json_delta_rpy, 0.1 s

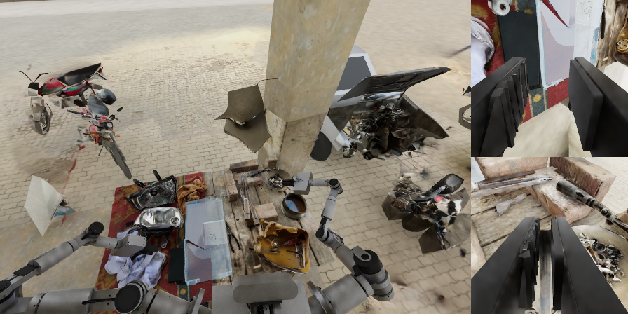R 621 -288 176, 45 72 -52, 87 -48 9, 9. L 255 468 187, 7 -64 -77, 6 -76 64, 30. Camera -122 73 1206, 70 -4 -72, -7 -100 -1

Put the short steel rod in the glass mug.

{"right": {"position": {"x": 1.6, "y": -5.0, "z": 1.7}, "rotation": {"roll": 1.4, "pitch": -0.5, "yaw": -0.6}, "grip": 0.07}, "left": {"grip": 0.40}}
